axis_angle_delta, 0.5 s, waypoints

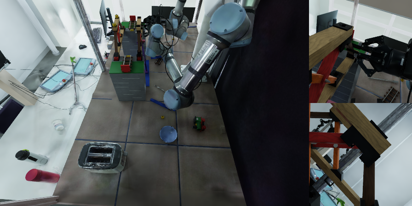R 555 -137 442, 100 8 -1, 6 -68 73, 14. L 458 33 458, 20 -86 -48, -91 -34 23, 34. Camera 384 1118 1019, 2 -57 -82, -100 -5 1

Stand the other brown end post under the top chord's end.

right position: 0.0 0.3 -0.4; rotation: 0.99 0.15 0.00 3.0; gripper: 0.0
left position: 0.0 0.0 -0.1; rotation: -0.72 0.62 -0.30 0.2; gripper: 3.4
